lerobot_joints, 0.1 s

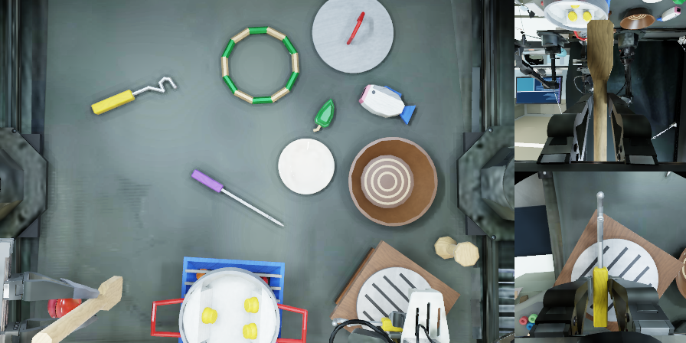R joints 44 -7 26 -7 64 52, -218 -217 131, 1 16 -99, 100 -7 0, 17. L joints -57 -40 41 66 55 -78, -137 184 321, -6 -94 -35, 100 -6 -1, 17. Camera -2 -3 844, 3 -1 -100, 0 -100 1
{"right_j1.pos": 44.0, "right_j2.pos": -6.8, "right_j3.pos": 26.0, "right_j4.pos": -7.5, "right_j5.pos": 63.7, "right_j6.pos": 52.0, "right_grip.pos": 27, "left_j1.pos": -57.5, "left_j2.pos": -39.9, "left_j3.pos": 40.9, "left_j4.pos": 66.2, "left_j5.pos": 55.0, "left_j6.pos": -77.9, "left_grip.pos": 26}

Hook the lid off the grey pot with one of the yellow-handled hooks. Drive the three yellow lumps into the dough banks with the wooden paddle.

{"right_j1.pos": 40.9, "right_j2.pos": -3.7, "right_j3.pos": 22.3, "right_j4.pos": -7.5, "right_j5.pos": 63.3, "right_j6.pos": 48.5, "right_grip.pos": 0, "left_j1.pos": -57.5, "left_j2.pos": -39.9, "left_j3.pos": 40.9, "left_j4.pos": 66.2, "left_j5.pos": 55.0, "left_j6.pos": -77.9, "left_grip.pos": 0}
